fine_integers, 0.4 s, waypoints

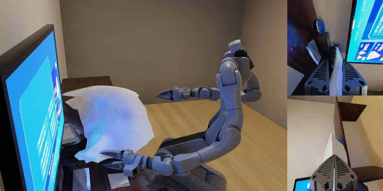R 224 -153 152, 98 14 -15, -15 0 -99, 0. L 287 568 49, 99 2 -10, 10 0 99, 57. Base. Camera -284 1529 792, 33 -88 -34, -94 -35 0
22393,-15256,15189,-13709,12172,-10274,0,28674,56754,4886,12721,13015,11736,5700,0,0,0

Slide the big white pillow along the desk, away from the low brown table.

22393,-15170,15114,-13731,12193,-10199,0,29553,54679,5135,12713,12914,11741,5436,6,-32,-1
